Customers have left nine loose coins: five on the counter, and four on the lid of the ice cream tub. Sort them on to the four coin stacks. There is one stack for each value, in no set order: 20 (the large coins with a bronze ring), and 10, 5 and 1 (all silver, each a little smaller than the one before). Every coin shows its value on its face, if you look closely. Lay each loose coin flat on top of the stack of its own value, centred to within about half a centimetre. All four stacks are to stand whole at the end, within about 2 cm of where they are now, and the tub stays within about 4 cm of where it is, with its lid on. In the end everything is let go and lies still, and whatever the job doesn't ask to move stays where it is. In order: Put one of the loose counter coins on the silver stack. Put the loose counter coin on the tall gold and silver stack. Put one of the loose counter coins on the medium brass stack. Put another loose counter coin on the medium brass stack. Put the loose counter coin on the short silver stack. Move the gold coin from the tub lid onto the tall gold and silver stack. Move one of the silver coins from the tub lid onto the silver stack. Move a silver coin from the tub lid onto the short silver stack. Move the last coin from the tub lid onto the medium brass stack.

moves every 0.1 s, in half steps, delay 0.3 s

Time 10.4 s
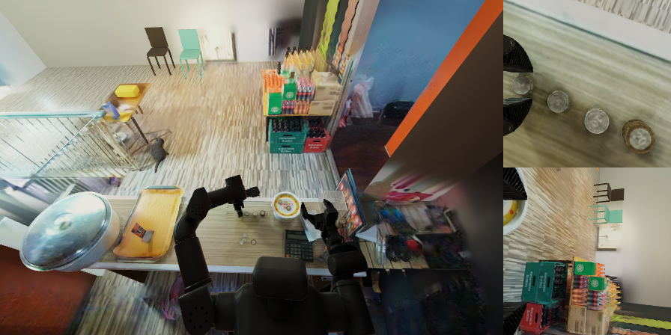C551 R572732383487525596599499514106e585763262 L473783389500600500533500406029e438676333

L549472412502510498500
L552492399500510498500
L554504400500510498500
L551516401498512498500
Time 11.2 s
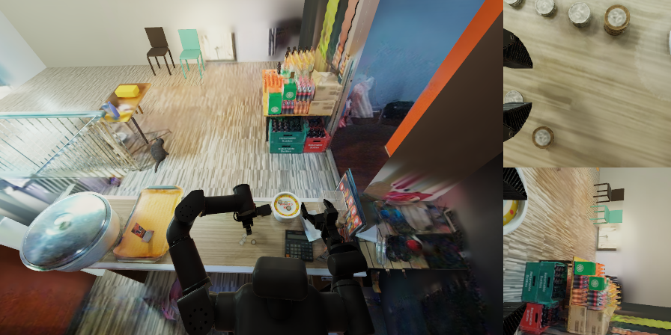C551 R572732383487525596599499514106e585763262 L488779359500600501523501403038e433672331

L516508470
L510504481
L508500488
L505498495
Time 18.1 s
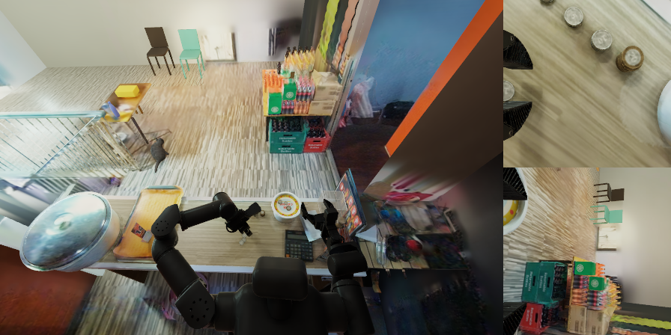C551 R572732383487525596599499514106e585763262 L486780360518597515560501420036e412690321

L497502495
hold
hold
hold
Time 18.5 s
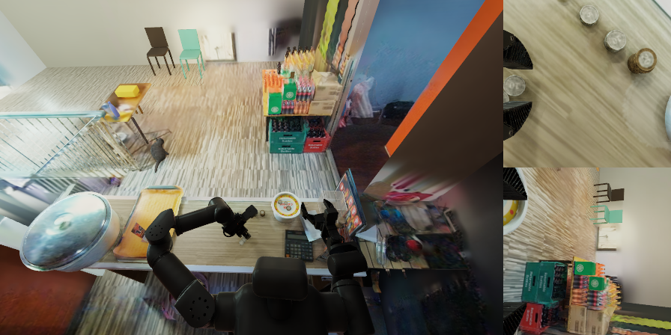C551 R572732383487525596599499514106e585763262 L484781357520597516563500422036e407691317

hold
L498508500
L498514498
L497516497
L500514498
L500510498
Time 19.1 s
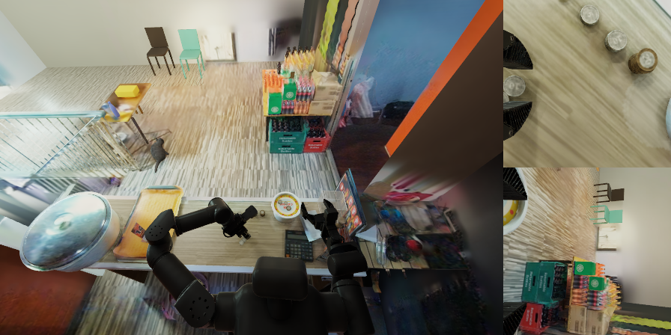C551 R572732383487525596599499514106e585763262 L484782357520596517563500422036e407692317

L500508500
L500504500500498500484
L500502500500498500484
L500502500500500500488
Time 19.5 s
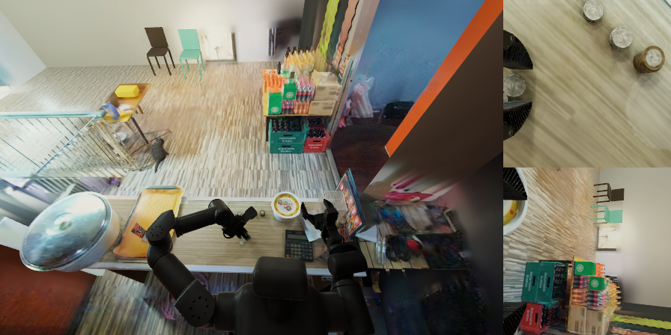C551 R572732383487525596599499514106e585763262 L484785357520597517563500422036e407693317

L498502500498500500495
L498502500498500500495
L498502500500500502495
L498496498500500502506
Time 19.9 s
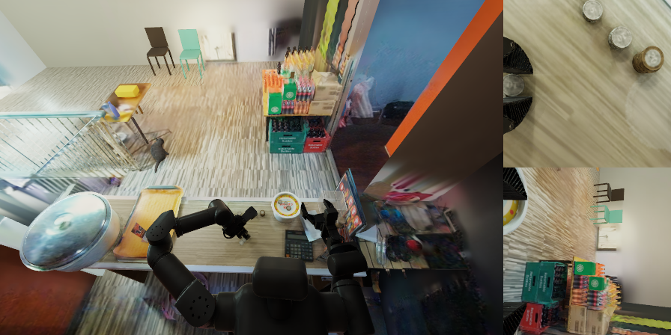C551 R572732383487525596599499514106e585763262 L484785357521596517563500423025e407693317

L500488498
L512478520500510500500
L524474544500520500500
L539464576502528500500
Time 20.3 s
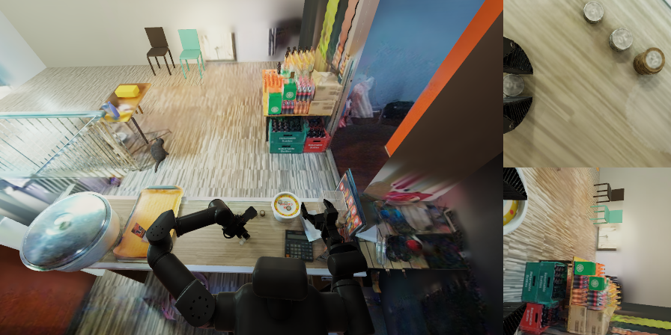C551 R572732383487525596599499514106e585763262 L484784357520597516564500423025e408692318

L546458592502534500500
L549464598502534500500
L546476592502532500500
L536498572502530500500
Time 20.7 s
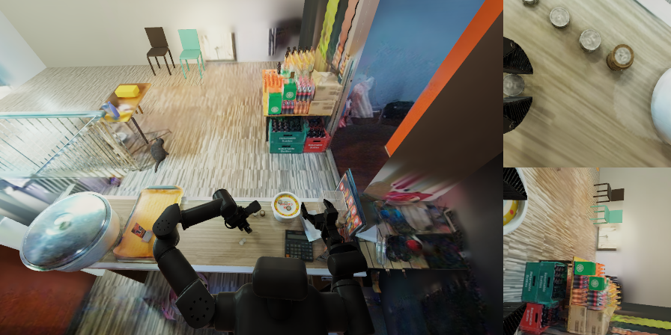C551 R572732383487525596599499514106e585763262 L489780366523597512549499413025e415689323

L526512556502528502500
L514520536500522502500
L509516523500516502500
L503510514500508502500
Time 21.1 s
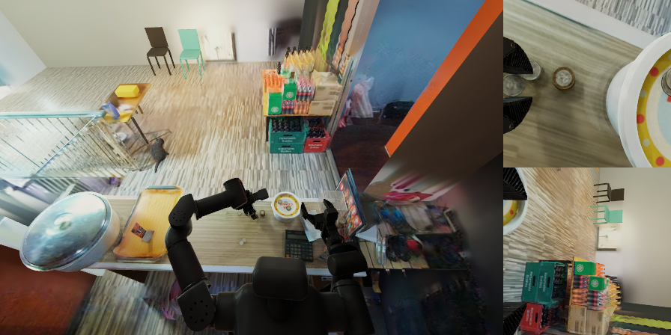C551 R572732383487525596599499514106e585763262 L498777383526596507527500404025e428685331

L504506507
L501502504
hold
hold
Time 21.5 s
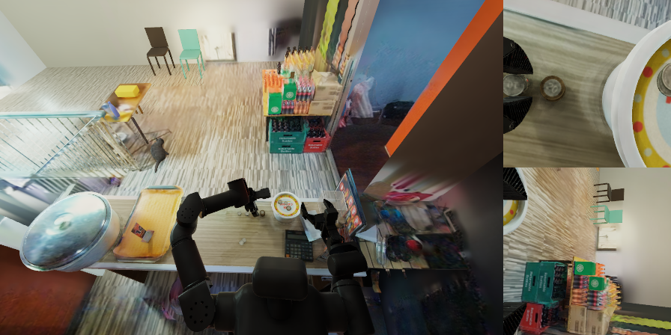C551 R572732383487525596599499514106e585763262 L500780387526597505517500401025e432685333

hold
L502504500
L502508500
L500506500
hold
L500500502500502500514
L500500502500502500511
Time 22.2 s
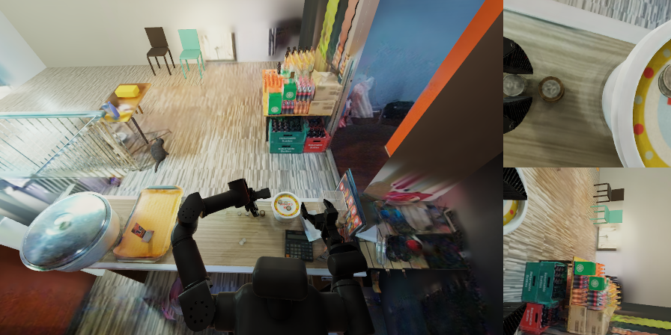C551 R572732383487525596599499514106e585763262 L500781387526597504517500401025e433685333

L500500500500500500508
hold
hold
hold
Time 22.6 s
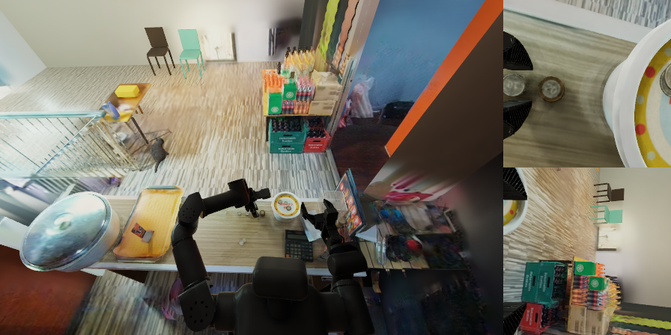C551 R572732383487525596599499514106e585763262 L500781388526597504516500401035e433685333

hold
L500490500
L500482500
L490478480501498496500
L479480458501494494500
L465480430501492494500
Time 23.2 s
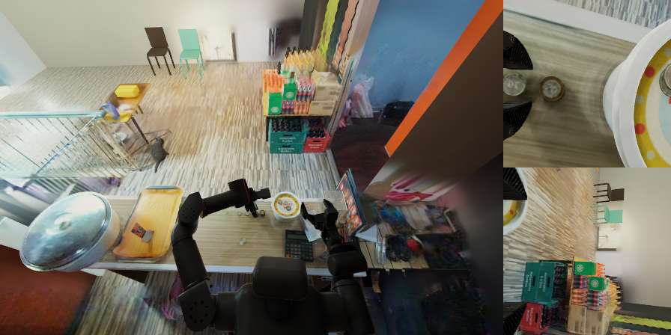C551 R572732383487525596599499514106e585763262 L500780387525597504516500401035e432685332

L461478412502492491500
L455484405502492489500
L457492403502492489500
L457506405502492489500
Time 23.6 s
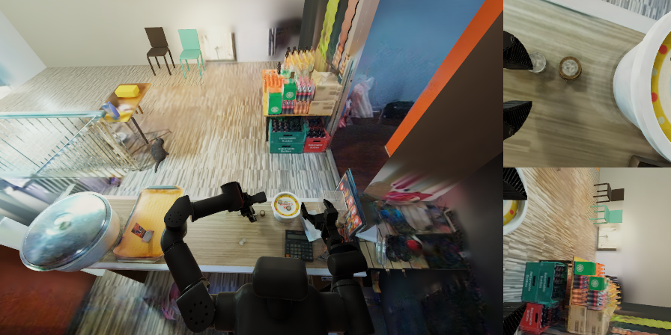C551 R572732383487525596599499514106e585763262 L495776377529595506521500402035e421684327

L460516408502492491500
L470520425502492491500
L477522439500494492500
L483518459499494494500
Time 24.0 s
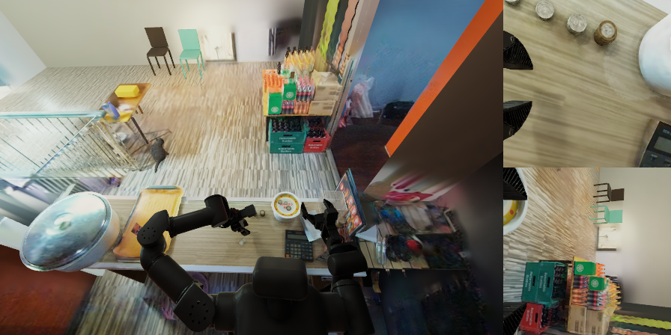C551 R572732383487525596599499514106e585763262 L485776358535593511528501404035e403686312

L488514472499496496500
L495508485
L496506491500498498500
L497502497
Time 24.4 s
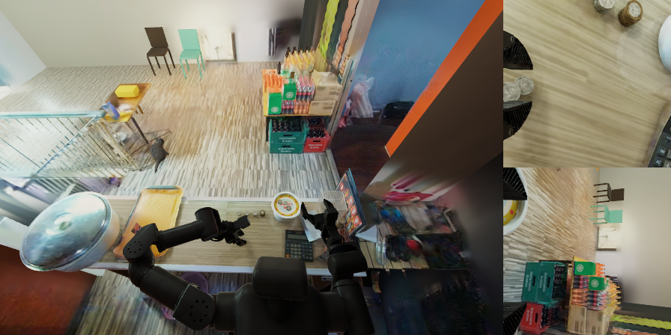C551 R572732383487525596599499514106e585763262 L481779348539591513532500405035e394689302

L498502498
hold
hold
L500510498
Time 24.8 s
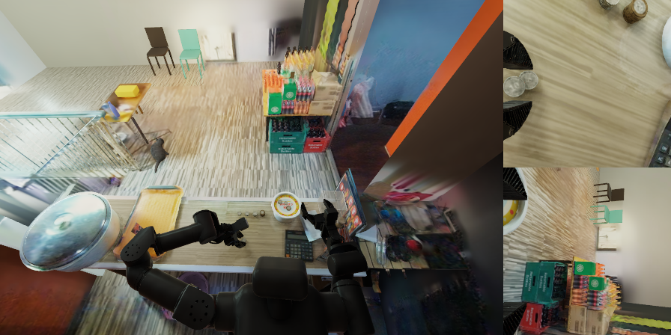C551 R572732383487525596599499514106e585763262 L480780346540591514533500406035e393690299

L501518496
L499520496
L500516498
L500510500
L500508500
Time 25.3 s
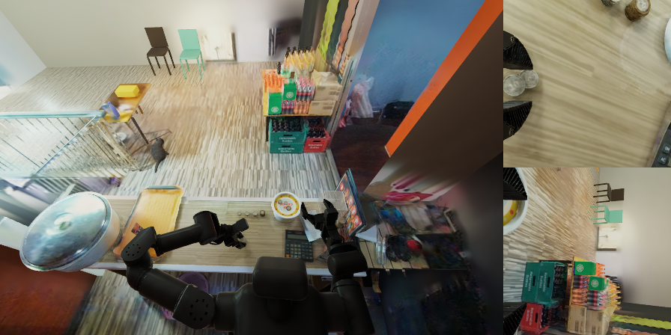C551 R572732383487525596599499514106e585763262 L480782346540591514533500406035e393691299

L500504502502500500485
L500502500500500500485
L500500500500500500489
L498500500500500500495
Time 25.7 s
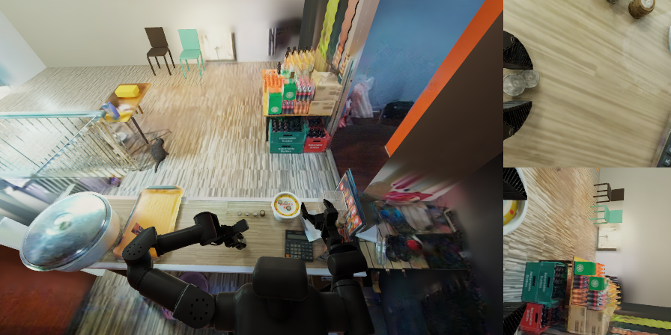C551 R572732383487525596599499514106e585763262 L480784346540591514533500406034e393692299

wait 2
L500494500500500500506
L500488500
L511480522
L520476547
L535470576
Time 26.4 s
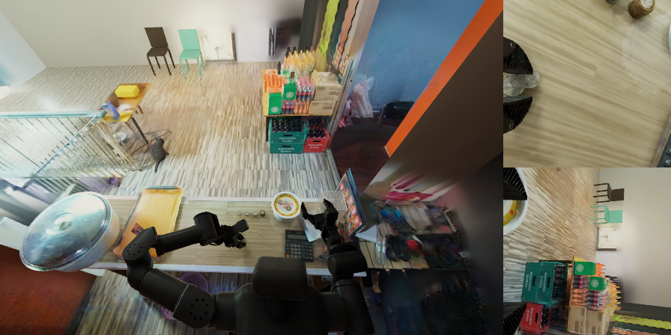C551 R572732383487525596599499514106e585763262 L480784345540591514533500406025e394691300

L542468593
L547468605
L544472603
L544482599
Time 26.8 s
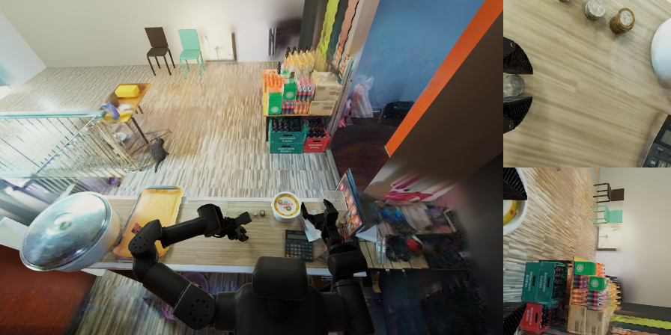C551 R572732383487525596599499514106e585763262 L485779356540591513533499406025e399689307

L543492597
L535504578
L527514560
L516516537
